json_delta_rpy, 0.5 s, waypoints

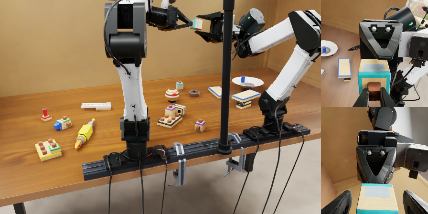R 201 -40 382, 3 97 22, 26 -22 94, 51. L 211 1 387, -2 -97 -22, -96 -4 28, 13. Camera -722 420 517, 87 -30 -40, -33 -95 -1

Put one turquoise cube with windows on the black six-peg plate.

{"right": {"position": {"x": -22.5, "y": -15.8, "z": 4.9}, "rotation": {"roll": -0.7, "pitch": 0.4, "yaw": 0.2}, "grip": 0.54}, "left": {"rotation": {"roll": -0.4, "pitch": 0.4, "yaw": -0.3}, "grip": 0.01}}
